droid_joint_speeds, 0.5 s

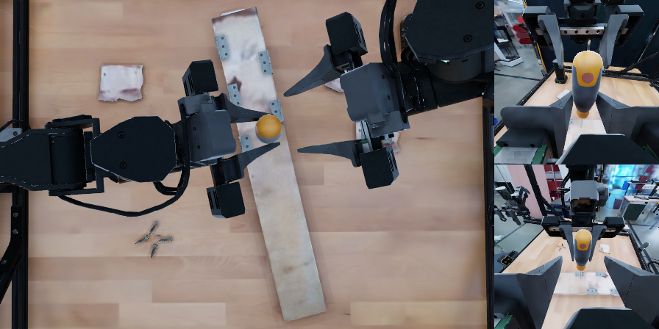R joints -19 79 64 -17 -30 -18, 64 -49 272, -21 86 -46, 97 24 0, 63. L joints 4 86 55 12 -8 -3, 54 -10 233, 20 -92 -34, -98 -21 1, 32. Camera 2 14 750, 2 0 -100, -1 -100 0

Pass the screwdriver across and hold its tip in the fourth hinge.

[0.11, 0.19, 0.14, 0.07, 0.09, 0.06, 0.20, 0.00, 0.00, 0.00, 0.00, 0.00, 0.00, 0.77]
